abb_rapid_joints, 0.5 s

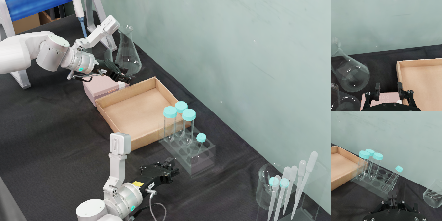R joints 11 35 -27 -84 17 -1 -3, 589 -233 105, 95 26 -14, 30 -90 33, 0. L joints -46 8 27 -47 -31 33 8, 722 153 64, 80 -12 -58, -13 -99 1, 39. Camera 80 -895 1035, 44 59 -67, 80 -60 0
T_ROB_R: MoveAbsJ [10.5,34.7,-27.3,-83.5,17.0,-1.3,-3.2], vmax, fine, tool0;
T_ROB_R: g_MoveTo 0.0;
T_ROB_L: MoveAbsJ [-45.5,7.6,27.2,-46.9,-31.3,33.4,7.9], vmax, fine, tool0;
T_ROB_L: g_MoveTo 38.8;

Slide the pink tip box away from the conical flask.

T_ROB_R: MoveAbsJ [15.3,27.8,-36.0,-94.6,14.6,22.4,-4.1], vmax, fine, tool0;
T_ROB_L: MoveAbsJ [-32.9,13.2,23.6,-73.0,-37.5,52.4,17.7], vmax, fine, tool0;
T_ROB_L: g_MoveTo 38.0;
